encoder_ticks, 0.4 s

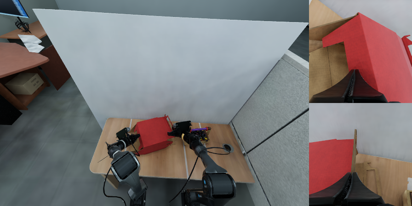R joints 5 82 -43 -94 -19 94, 376 -40 164, 73 42 -54, 38 -91 -19, 2. L joints 42 92 -37 -77 58 76, 321 215 109, 73 -45 -52, 7 -70 71, 0. Camera -120 79 924, 69 3 -72, 8 -100 3
2105,2985,1564,977,1830,3115,2,2525,3090,1630,1174,2705,2913,0

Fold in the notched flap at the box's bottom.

2109,2983,1567,986,1830,3109,0,2507,3108,1659,1136,2711,2942,0
